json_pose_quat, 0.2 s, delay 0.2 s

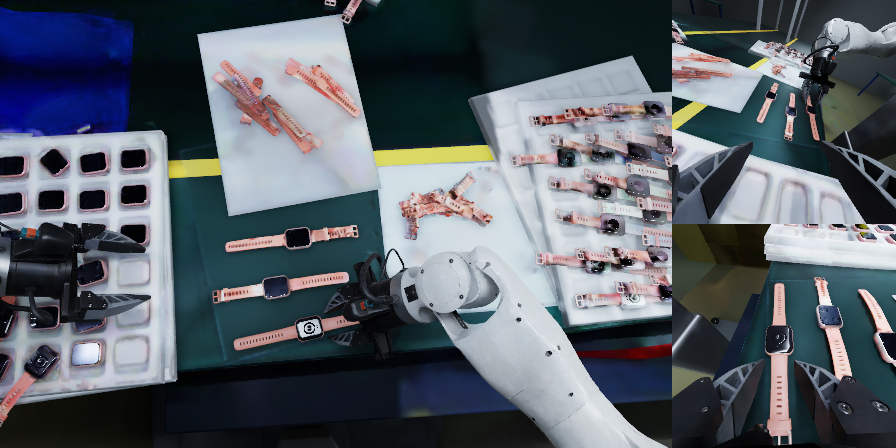R 231 -54 11, -12 63 -77, 98 18 0, 36. L 301 237 111, 1 -86 -51, -92 -21 33, 80. Camera 143 4 851, 29 -7 -95, -5 -100 6
{"right": {"position": [0.231, -0.054, 0.011], "rotation": [0.263, -0.602, -0.722, -0.218], "gripper": 0.036}, "left": {"position": [0.301, 0.237, 0.111], "rotation": [0.409, 0.726, -0.479, 0.278], "gripper": 0.080}}

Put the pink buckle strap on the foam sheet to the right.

{"right": {"position": [0.231, -0.053, 0.011], "rotation": [0.262, -0.604, -0.720, -0.220], "gripper": 0.000}, "left": {"rotation": [0.409, 0.725, -0.479, 0.278], "gripper": 0.054}}
